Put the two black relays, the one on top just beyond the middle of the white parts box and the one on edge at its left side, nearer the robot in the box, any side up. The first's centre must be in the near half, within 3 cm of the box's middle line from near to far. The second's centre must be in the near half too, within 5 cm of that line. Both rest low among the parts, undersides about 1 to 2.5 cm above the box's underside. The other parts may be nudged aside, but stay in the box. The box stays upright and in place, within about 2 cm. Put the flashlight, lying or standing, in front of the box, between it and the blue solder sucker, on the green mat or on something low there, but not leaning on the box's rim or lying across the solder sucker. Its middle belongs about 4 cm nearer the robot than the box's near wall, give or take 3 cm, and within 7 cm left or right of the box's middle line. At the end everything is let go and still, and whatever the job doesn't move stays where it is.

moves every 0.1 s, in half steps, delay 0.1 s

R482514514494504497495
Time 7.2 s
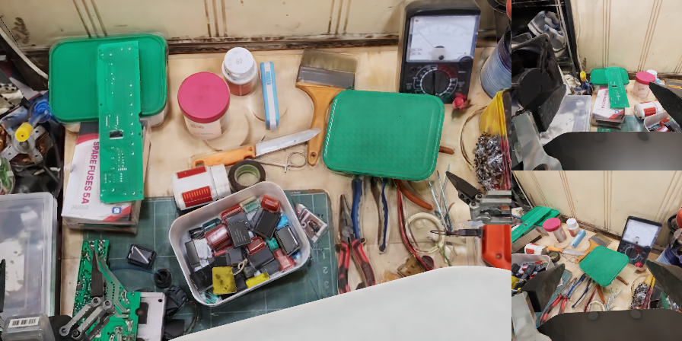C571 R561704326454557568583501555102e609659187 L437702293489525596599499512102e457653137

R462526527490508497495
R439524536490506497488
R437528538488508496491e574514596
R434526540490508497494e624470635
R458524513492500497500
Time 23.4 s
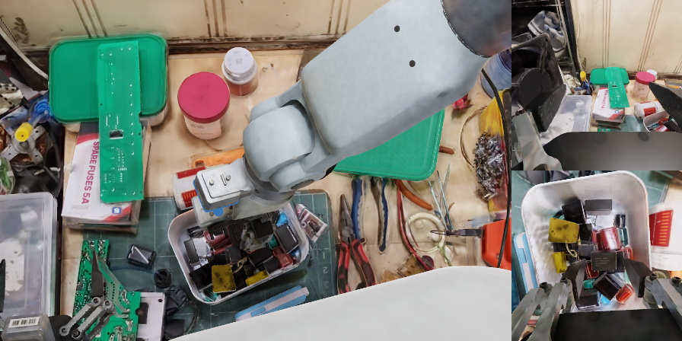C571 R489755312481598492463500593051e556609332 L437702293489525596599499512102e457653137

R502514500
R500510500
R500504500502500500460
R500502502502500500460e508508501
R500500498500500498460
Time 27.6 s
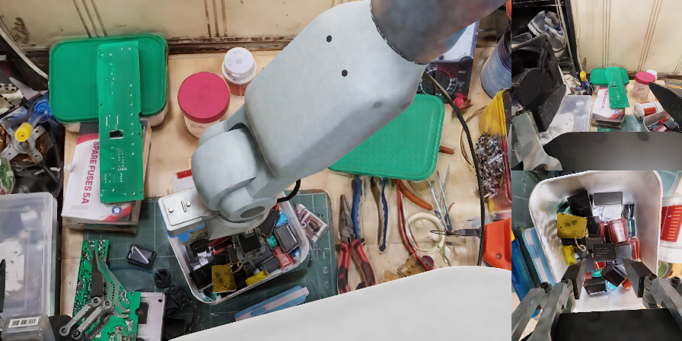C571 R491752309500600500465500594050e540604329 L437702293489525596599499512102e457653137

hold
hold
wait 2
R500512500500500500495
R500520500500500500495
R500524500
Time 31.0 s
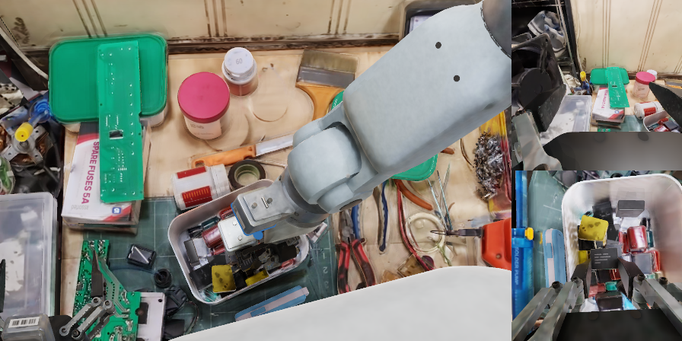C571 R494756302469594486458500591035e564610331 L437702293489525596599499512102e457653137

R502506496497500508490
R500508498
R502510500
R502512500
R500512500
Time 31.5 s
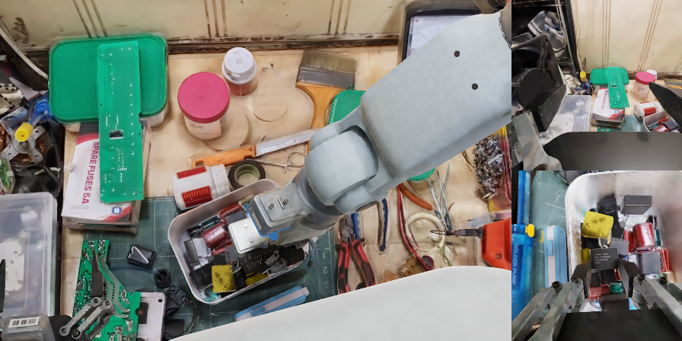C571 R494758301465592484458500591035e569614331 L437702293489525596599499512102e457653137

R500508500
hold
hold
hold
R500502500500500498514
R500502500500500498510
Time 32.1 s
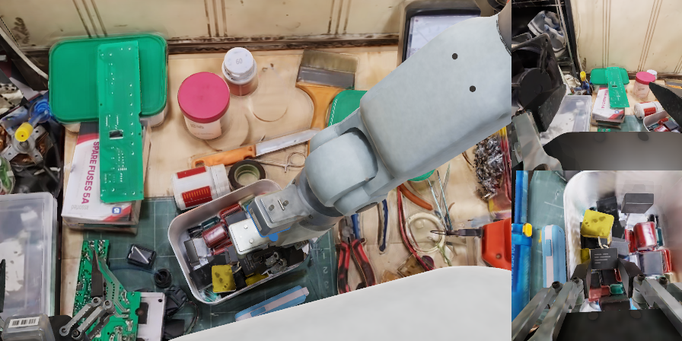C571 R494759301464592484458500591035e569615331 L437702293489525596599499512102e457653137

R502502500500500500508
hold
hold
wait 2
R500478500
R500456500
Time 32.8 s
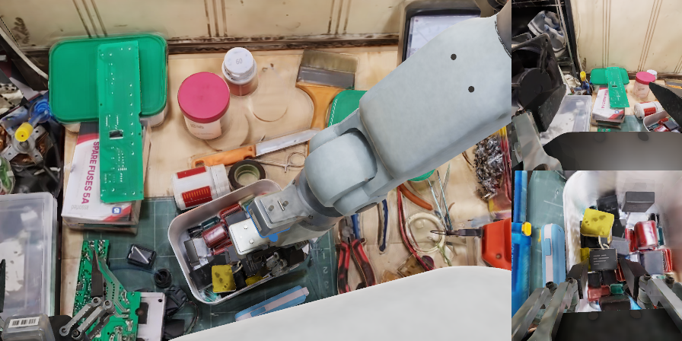C571 R494759301465592484458500591043e568615331 L437702293489525596599499512102e457653137

R477440503503502494500
R455436504503506490500
R431458505505506491505e461490503
R432486507506506489505e451512504
R439498504505504491500
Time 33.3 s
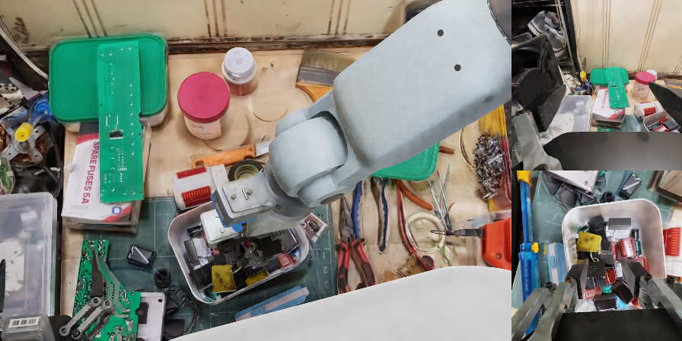C571 R487749303472595488462501593045e564608331 L437702293489525596599499512102e457653137

R457498504505502495500
R467500504502504496500
R471504504503504494500
R471502502
R475502503502502496500
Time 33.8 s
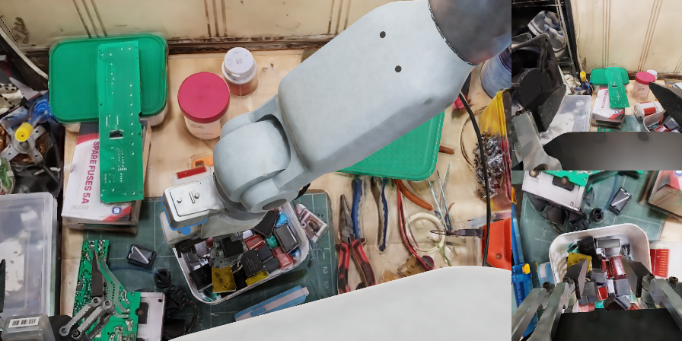C571 R478749304477597492465500594047e554611332 L437702293489525596599499512102e457653137

R481502504e466494498
R480500501500502498500e468492496
R487500504
R487502506502502496500
R486500502
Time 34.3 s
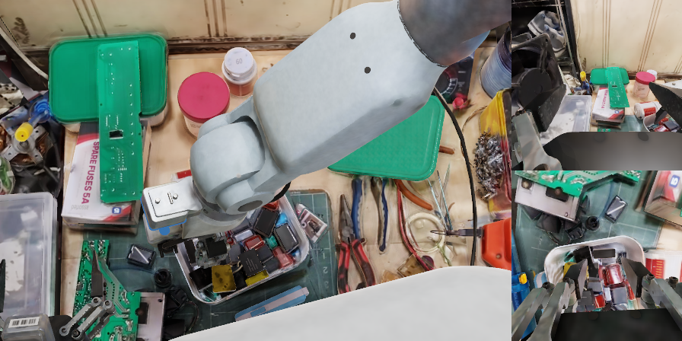C571 R474750304480598493467500595047e549611331 L437702293489525596599499512102e457653137

R486500500
R494500499
Re490494499
R496498498e490494499
hold
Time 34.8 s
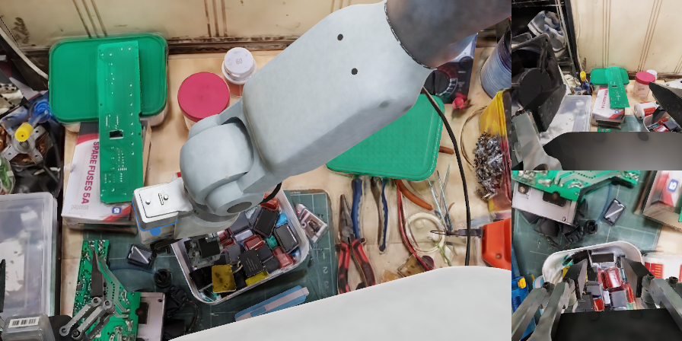C571 R472750304480598493468500595047e546611331 L437702293489525596599499512102e457653137

hold
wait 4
R500514498
R500524498
R502528496
R501524496
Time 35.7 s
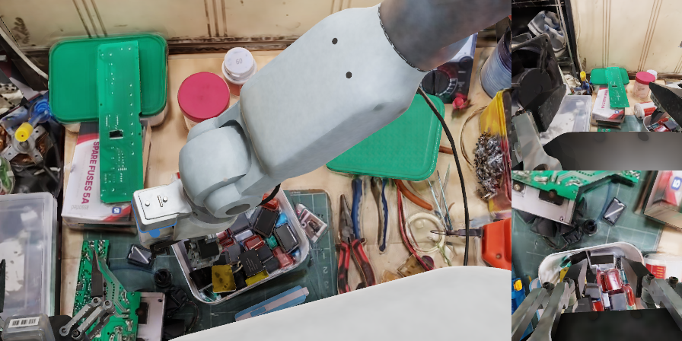C571 R472753305480598493468500595047e545613331 L437702293489525596599499512102e457653137

R500514498
R500512498
R500512500
R500514498
R500514498
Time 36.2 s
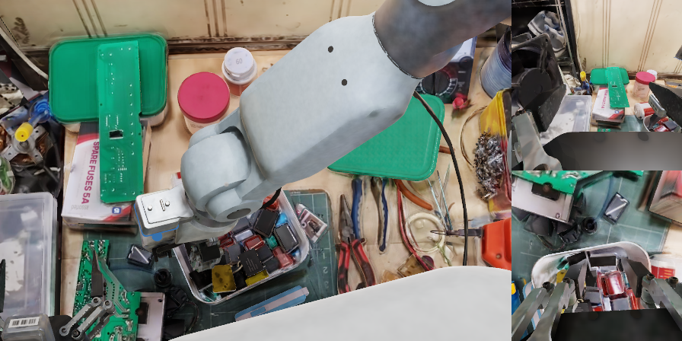C571 R472756304480598493468500595047e544615331 L437702293489525596599499512102e457653137

R500514498
R500512498
R500506498500500500460e506514501
R498502498500500500460e506510501
R498500500500500500463
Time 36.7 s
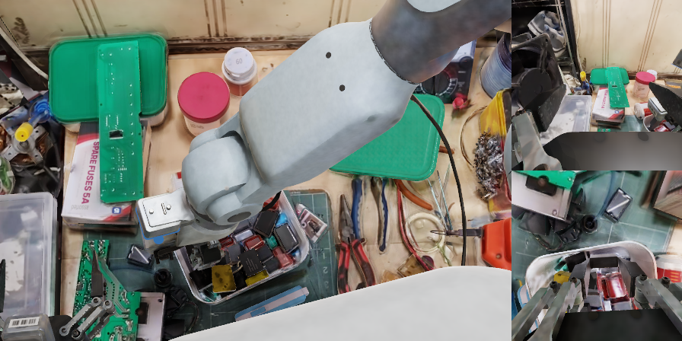C571 R473759304481598493468500595036e544617331 L437702293489525596599499512102e457653137

R498500500500500500467
R498500500500500500467
R498500498500500500467
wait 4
R498476498
R500452498
R522440501500498502490
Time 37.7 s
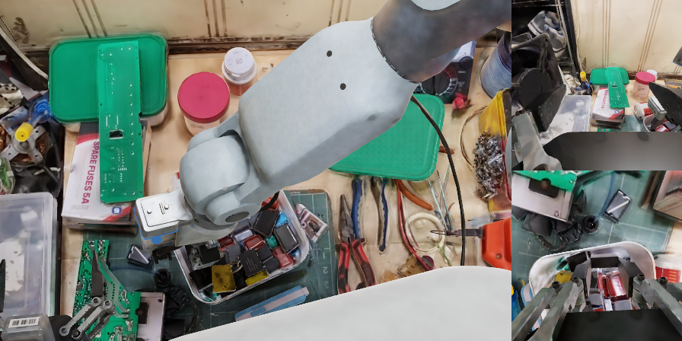C571 R473756304481598494468500595035e545616331 L437702293489525596599499512102e457653137

R546442502500494500490
R566466501500492500490
R573488499500492500490
R571500497
R569500497498494500490
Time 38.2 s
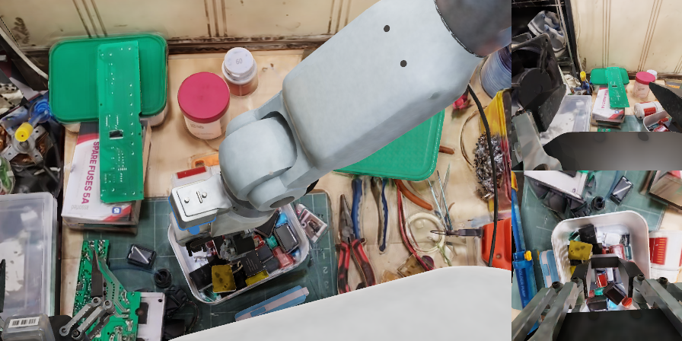C571 R486747305481598493463500593035e556605331 L437702293489525596599499512102e457653137

R573498499500492500490
R571500499500494498490
R545516496
R527530497
R518534498498498500490
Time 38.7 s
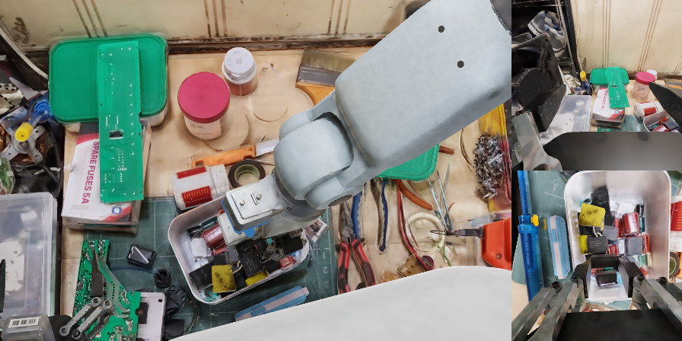C571 R498749305481598492459499591035e563603331 L437702293489525596599499512102e457653137

R516528502
R514522502
R510518501
R506512501
R504510502
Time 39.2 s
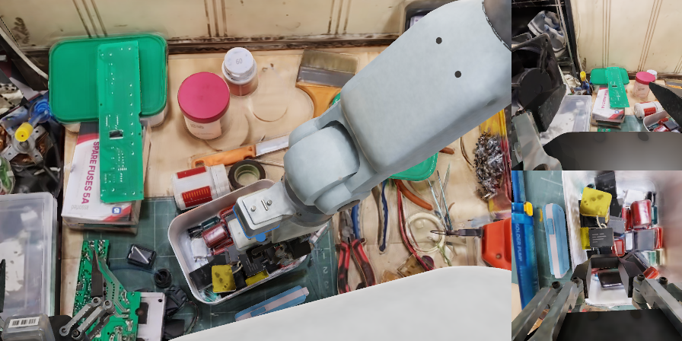C571 R501755305482598491458500591035e563607331 L437702293489525596599499512102e457653137

R502512500
R502514500
R502514500
R502512502
R502508502
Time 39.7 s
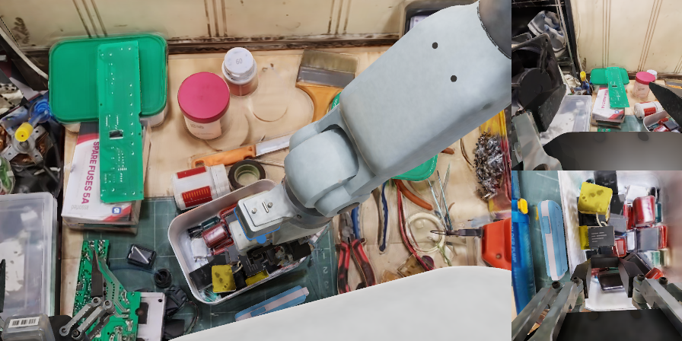C571 R501758305482598491458500591035e563609331 L437702293489525596599499512102e457653137

hold
hold
hold
R502500500500500500514
R500500500500500500510
R500500500500500500508
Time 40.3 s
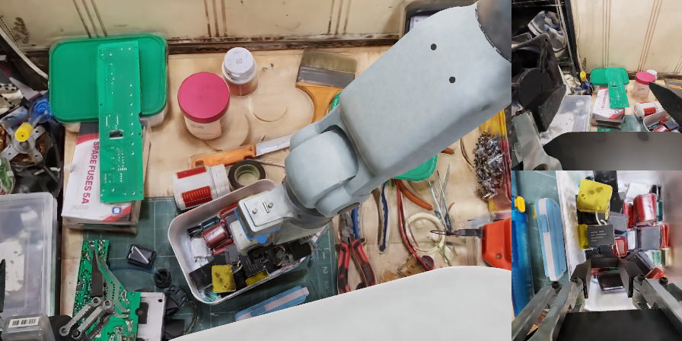C571 R501758305482598491458500591038e563609332 L437702293489525596599499512102e457653137

hold
hold
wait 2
R500454500
R500408500
R496384499502498502537
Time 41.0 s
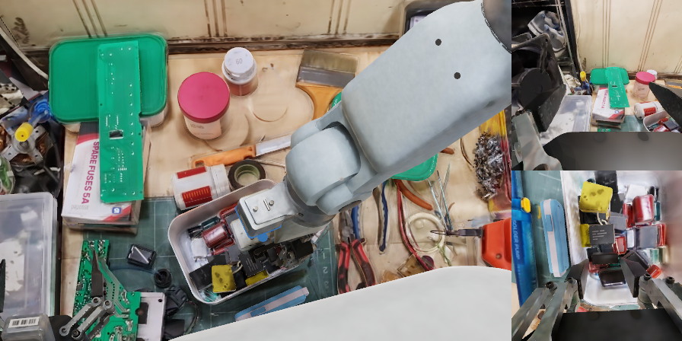C571 R502750305482598491458501591043e564604330 L437702293489525596599499512102e457653137

R496382498502498502537
R499428496500500500527
R496474499500500500510
R501498496
hold
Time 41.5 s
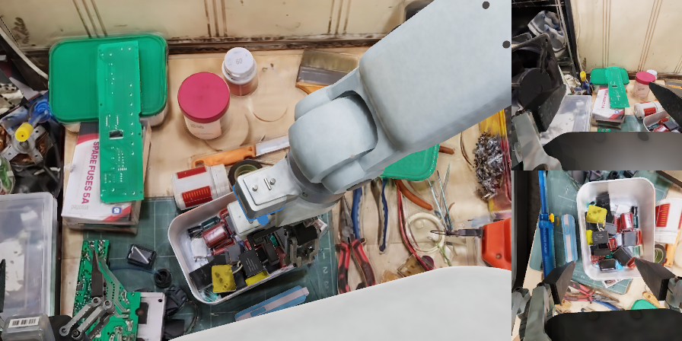C571 R501736305482598492458500591079e569591327 L437702293489525596599499512102e457653137

hold
hold
hold
hold
hold
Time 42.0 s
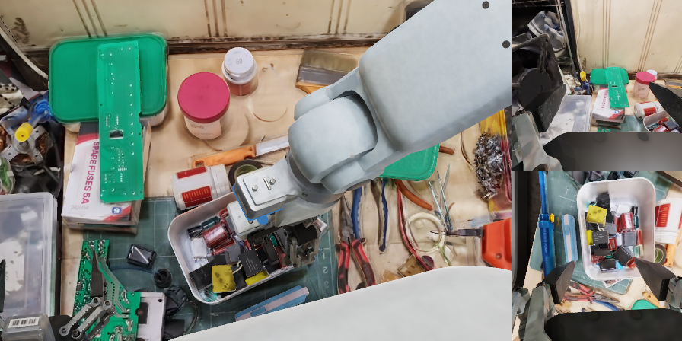C571 R501736305482598492458500591080e569591327 L437702293489525596599499512102e457653137

hold
hold
hold
hold
hold
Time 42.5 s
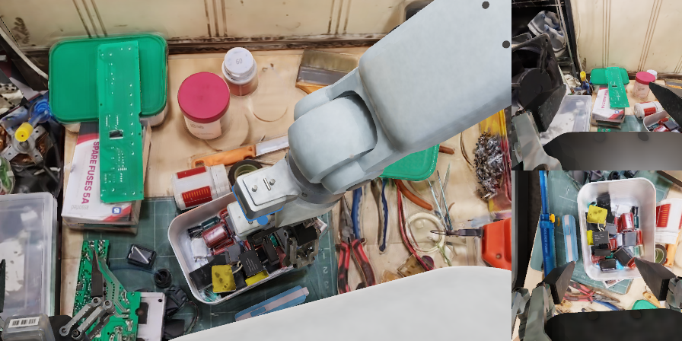C571 R501736305482598491458500591080e569591327 L437702293489525596599499512102e457653137

hold
hold
hold
hold
hold
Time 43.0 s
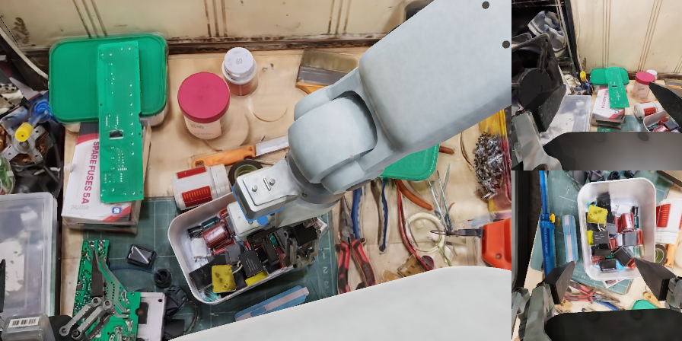C571 R501736305482598491458500591080e569591327 L437702293489525596599499512102e457653137

done
